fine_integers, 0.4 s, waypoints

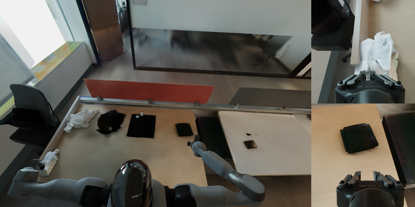R 468 -407 175, 52 -7 -85, -14 -99 0, 32. L 245 922 77, 48 40 -78, 5 -90 -43, 9. Camera -79 -62 1328, 66 0 -75, 4 -100 3
46799,-40712,17468,29763,-2060,8519,3173,24508,92202,7730,-26053,931,-6833,901

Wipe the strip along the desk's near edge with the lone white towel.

46805,-40700,17461,29757,-2068,8549,3239,24538,88396,7846,-26358,807,-6979,0
